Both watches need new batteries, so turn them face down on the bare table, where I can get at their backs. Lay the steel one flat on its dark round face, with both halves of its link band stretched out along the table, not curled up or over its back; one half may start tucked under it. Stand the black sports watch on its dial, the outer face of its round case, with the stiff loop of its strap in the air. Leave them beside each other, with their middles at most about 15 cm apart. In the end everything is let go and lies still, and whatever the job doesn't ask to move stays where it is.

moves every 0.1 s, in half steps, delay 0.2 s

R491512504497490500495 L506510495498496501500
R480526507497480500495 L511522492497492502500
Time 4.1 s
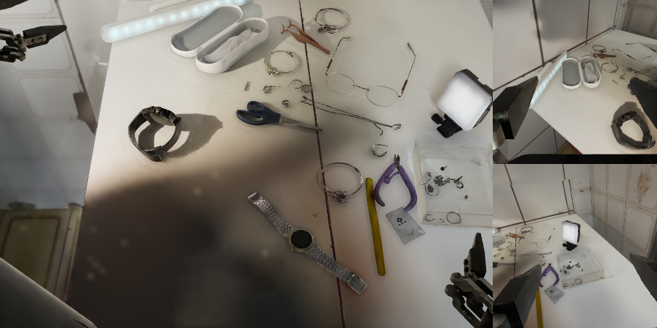C554 R571626321526525593596503473089e497637182 L435625410571526565567501426088e340638285

R466554511493462498485e568442461 L526542478494486505485e488484481
R454578515489446498487e602430466 L534560469490482507485e486480481
R446598515483436498478 L554580452484480509475
R446600518486432498484 L558586451484474509483
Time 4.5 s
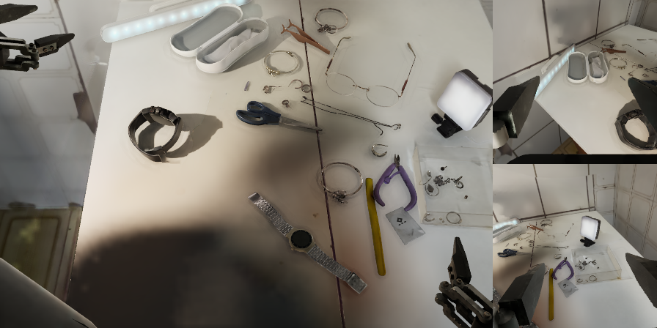C554 R564631324506526596600501493079e505632179 L437631409564530571574501433081e341638283

R443598521486432498477 L566582448485474506475e537532499
R446600521485432496484 L567584447485476506483e543538510
R446592521486434495479 L561580451485480506479
R453586521488438497486 L556572458486480505486
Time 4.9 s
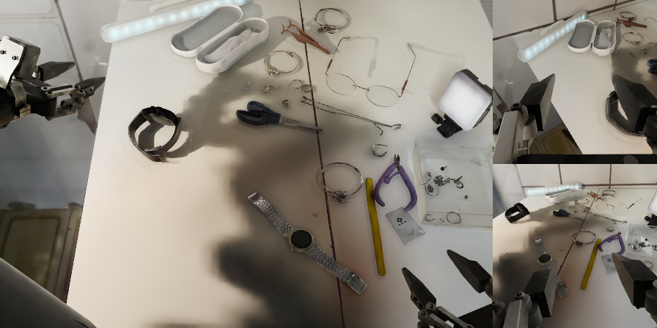C554 R552647327466533588594501535058e528622181 L444647403547540578585501448058e346641280

R468562517490454497486 L539552473491486504487e539530515
R482540519493470498492 L532536479491492502493e511516532
R492514513499486498500 L514516492
R497504510e510494510 L509506496
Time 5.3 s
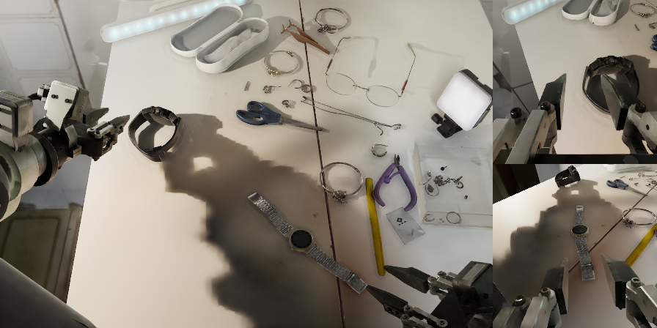C554 R540665330433541562569504572035e550620200 L453662395533550580592502461034e357650280

Re506488498
hold
hold
hold
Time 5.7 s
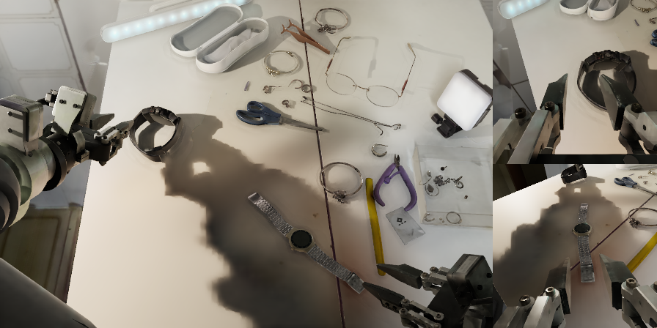C554 R539666332431541559566503575032e553620204 L454663394532551580592502462032e358651283

hold
R495512506 L504510509502498499500
R488526511 L507522520502496499500
R479542518 L509538528498494501500e503512543
R475550524e496520518 L511544534498492501500e503514558
R479540518e501510514 L511536527
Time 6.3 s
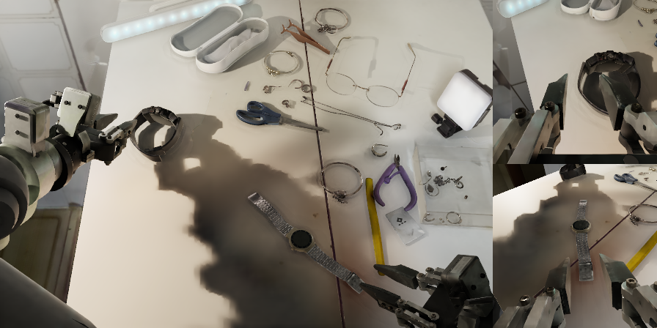C554 R538670333431542559566503575032e552622205 L455666396530550581593501464032e358651284

R486528508 L509532516
R494518505 L504524509e485496534
R494516505 L502522509e479494538
R495510504501502502468 L502512506501500502468
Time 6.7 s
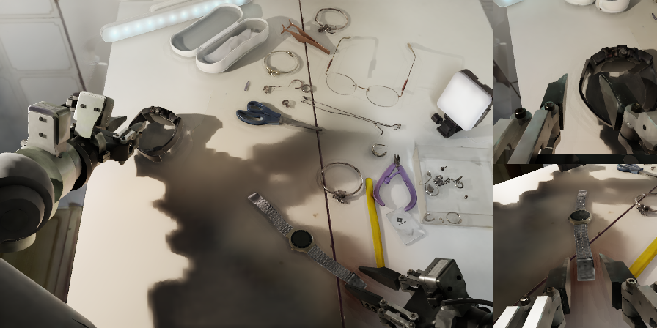C554 R535677336431542559566503575032e552624208 L457673401528551582594501467032e359653291

R497504502501502502468 L501506502501500502468
R497502500498500501477 L502500499500500500477
R497502500500500500484 L502500499500500500492
R497502500500500500484 L500500500500500500492
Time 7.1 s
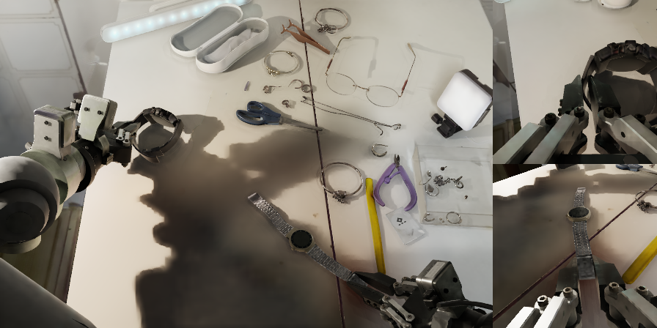C554 R535678337431541560567503575017e551625208 L457675402527550582594502467009e357652295

R497502500500500500484 L500500500500500500492
R496482501 L502488499500506500492
R494464505 L502474499500512500492
R493426510 L498446501502524499492e427454560
R491400514e527454489 L497430502502532499492e403430584
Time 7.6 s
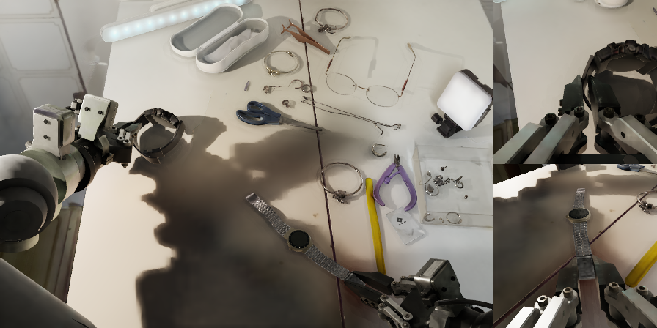C554 R534677337431541559567504575017e552624208 L458674402530551581593502464009e354651297

R494410512e525458494 L495432506504528502492
R495438506 L497450502504520502492
R498470504 L498476501503508500492e467466533
R500486503 L497490502e482480523
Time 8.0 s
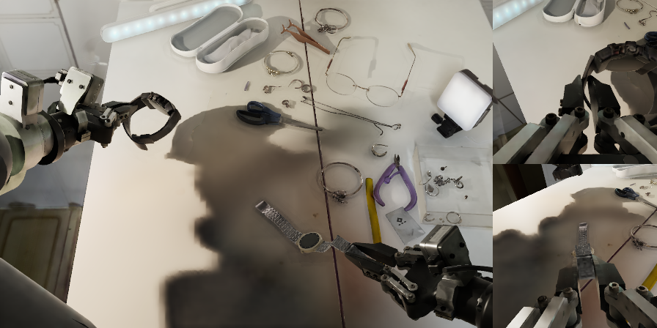C554 R532661339431541560567504574017e555619206 L458663401545551573585501447008e341641309

R503496500
R503496500
R503496500
R503496500
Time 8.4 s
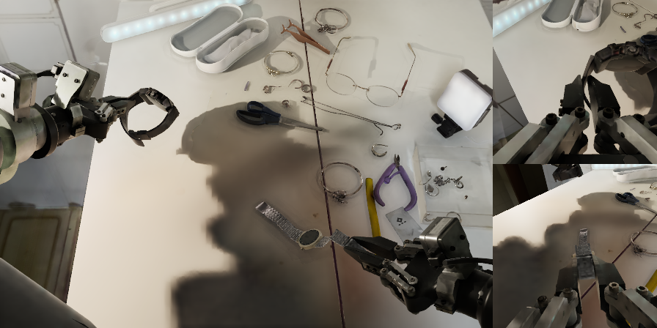C554 R531659339431541559566503575017e556618206 L458662401546550573584502446008e338637312

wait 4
R498484507500502500490 L502500496504510505493
R494468512499504498490 L505500494507518510493
R485434526498508497490 L506500488516532518493e440404573
R478406537498510497490 L510498483521546524493e433370593
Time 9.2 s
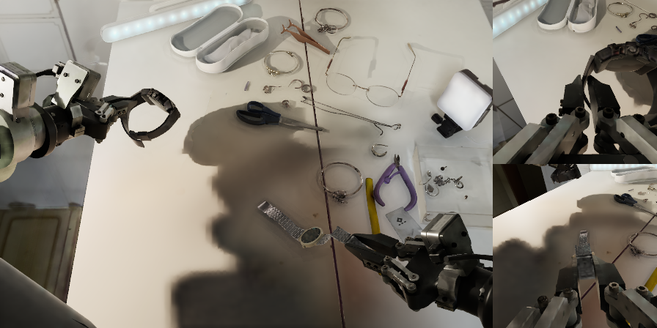C554 R532657340432542560567504574017e556617206 L459661401549550572581505442008e335633315

R471384547502510483490 L510504477524556532493
R469380556505512471490 L512502479527556532493
R463396558516500455490 L510500480530556533493
R462418556522490443490 L512498479529558531493e495376569
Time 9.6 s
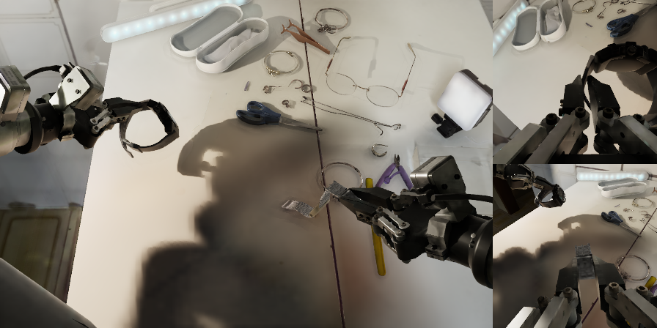C554 R529640348441548565574501567017e559613208 L462660396563549560554527421008e325611331

R463456548523480440490 L512494479533556527493e502388556
R465476539523470440490 L511488482538556524493
R468494534518464441490e525486563 L514490475538556524493
R469494536517460442490 L513486480540554523493
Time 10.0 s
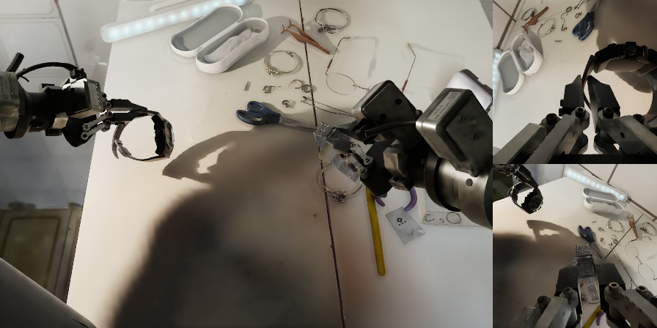C554 R524627358458559569562463569017e565611219 L465658390575551543511554417008e323588343

R471494535515460444490 L514484479540552520493
R472494536513460445490 L514486482542552519493
R471496537511458444490 L518486481545552516493
R469496539511456444490 L520486483547552512493
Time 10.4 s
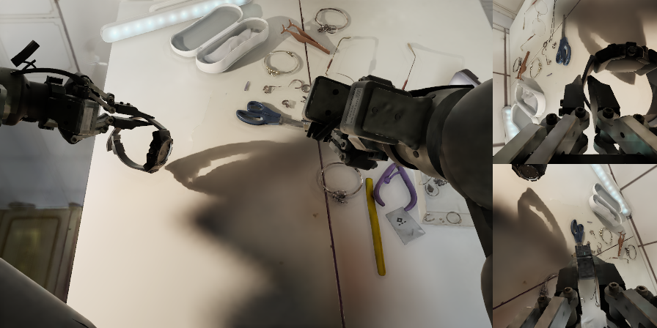C554 R520627365467568566520437575017e569609232 L468656384581553526470574440008e325579347

R472496539515454446490 L520488480546550511493
R473498538516454448490 L518492481546550511493
R477500535517454450490 L522496479548550507493
R474500535519452453490e504482535 L522498479551548504493
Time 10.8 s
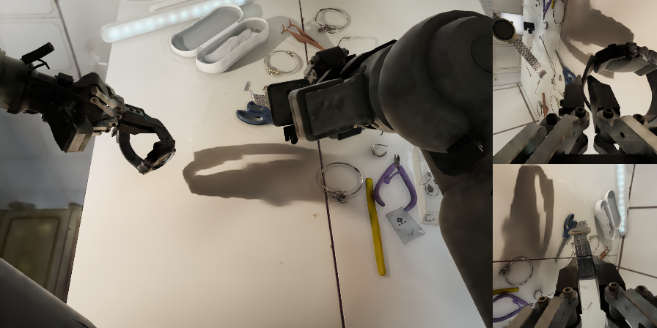C554 R515626372476573564470432567017e571607246 L472654378583555511447583484008e325587346

R475502534521452454490e503484528 L522504473550548503493
R479504531519452453490 L524504472548548504493
R476504531518450454490 L525508474550546503493
R477504532518450454490 L527508472553546500493
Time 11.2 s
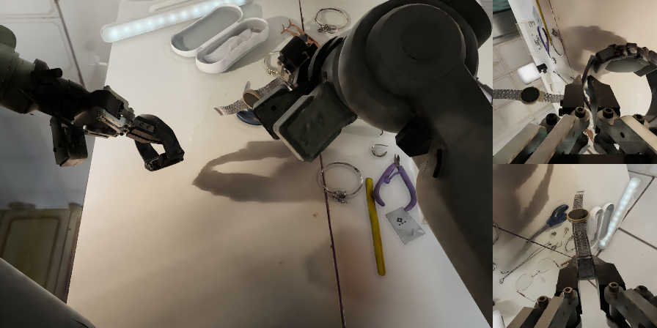C554 R511626378479572567433440544017e571604253 L475655373583556503446579529008e326596345

R479504531518452454490 L526516468550546500493
R477504530518452454490 L525518466550546500493e520514520
R481506522517454457490e520426507 L525522466552544499493e519504526
R488512511516456455490 L525526466554544499493
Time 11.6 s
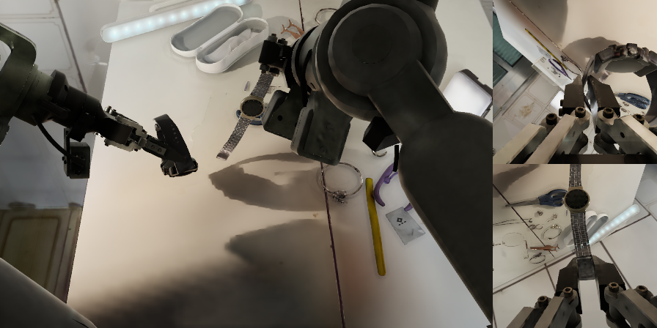C554 R506626385479568570405469503017e571602258 L480658367581558495465554577008e331607347

R515534471508472464490 L525526464552544499493
R522554433500484477490 L525524464550544497493
R526568415497492490490e512470410 L519528473536530498493e517502522
R524574412493498498490e507466410 L516530478522518499493e514500519
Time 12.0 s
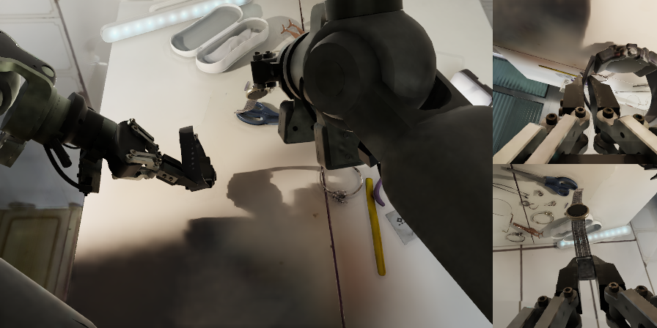C554 R505630384479567572403495476017e574590254 L485663361579561493494518598008e335608351

R529576415492500496490 L507534490510508500493
R524574419493500498490 L505536496
R521578424493500500490 L503530500
R519582426493502500490 L500524500
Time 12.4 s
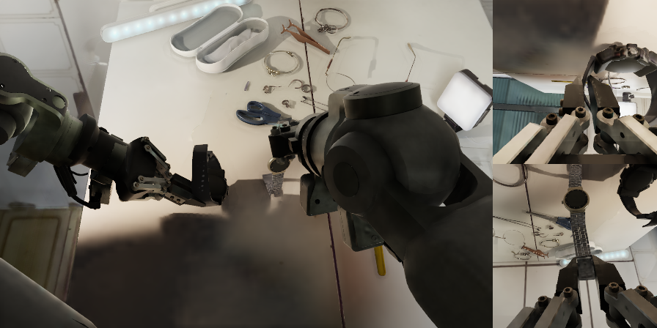C554 R510643368480569569404499473017e575586237 L487669358579561493506504600008e337609353

R519584428494502499490 L500512500500500500525
R515582431494500499490e488488444 L502506499500500500525
R516576438493500500490e489488456 L502502499500500500521e502492509
R515568444493500500490 L502502499500500500507e503488510
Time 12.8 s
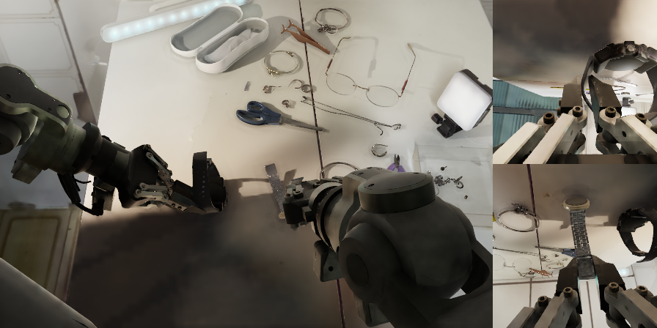C554 R514655357480570568404499474017e574586225 L487672358579561493506504600010e337610353

R511552459 L485496504
R509546466 L468492504
R506536475 L448480504
R506534478 L437468503
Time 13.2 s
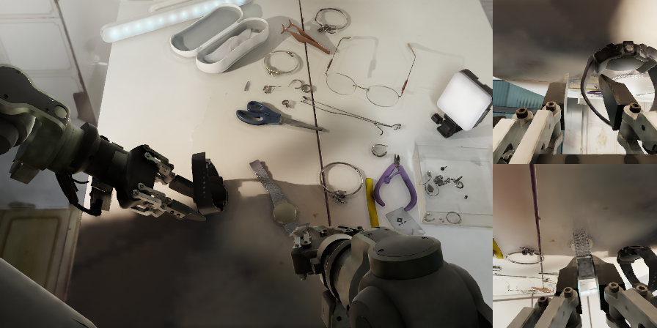C554 R517668346480572567404498473017e572584217 L486672358579561493506504600031e336606354

R504522485497502500518 L432444503
R504512489497502500518 L431426505
R502504493500500500516 L451436505
R501504492500500500506 L465456504
